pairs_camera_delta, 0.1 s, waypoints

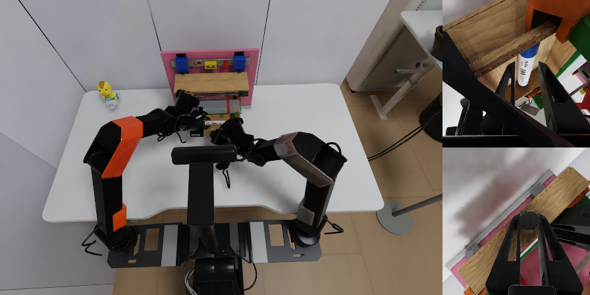R -28 -43 865, -57 -26 78, -72 -31 -63, 16. L -52 -96 887, 51 -7 86, -3 -100 -6, 23. Camera 806, -1 -49 -87

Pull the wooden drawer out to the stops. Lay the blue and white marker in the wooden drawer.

R: position x=+0 y=+0 z=+0 rotation rx=+0.0 ry=-0.2 rz=-0.1 grip=-12 | L: position x=-18 y=+1 z=-46 rotation rx=+0.2 ry=+0.3 rz=+0.1 grip=-1
